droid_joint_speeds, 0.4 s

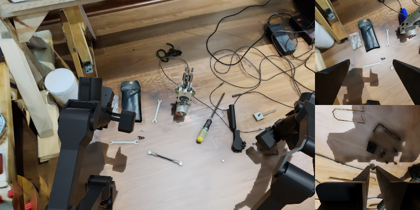R joints -16 120 90 -55 -9 112, 403 -292 41, 11 14 -98, -79 61 0, 10. L joints 14 54 61 -67 4 7, 216 251 218, 50 5 -87, 10 -99 0, 86. Camera -54 -2 910, 45 16 -88, 32 -95 -1

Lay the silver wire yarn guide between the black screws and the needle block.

[0.01, 0.11, 0.13, -0.01, 0.01, 0.07, 0.93, 0.00, 0.00, 0.00, 0.00, 0.00, 0.00, 0.00]
